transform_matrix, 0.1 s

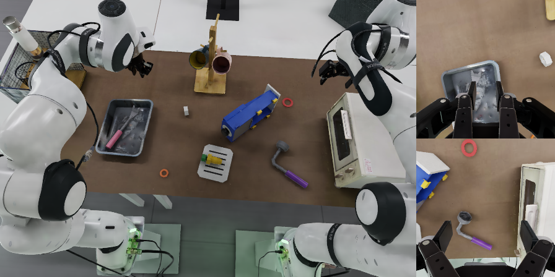R 534 -420 319, 2 4 -100, -9 -100 -4, 87. L 576 313 271, 19 8 -98, -21 -97 -12, 30. Camera -40 12 1045, 41 1 -91, 6 -100 1
right matrix: 0.996 -0.086 0.022 0.534 -0.087 -0.995 0.041 -0.420 0.019 -0.043 -0.999 0.319; gripper: 0.087
left matrix: 0.959 -0.210 0.189 0.576 -0.228 -0.970 0.082 0.313 0.166 -0.122 -0.978 0.271; gripper: 0.030

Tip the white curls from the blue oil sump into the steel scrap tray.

left matrix: 0.931 -0.246 0.269 0.561 -0.285 -0.952 0.115 0.279 0.228 -0.184 -0.956 0.264
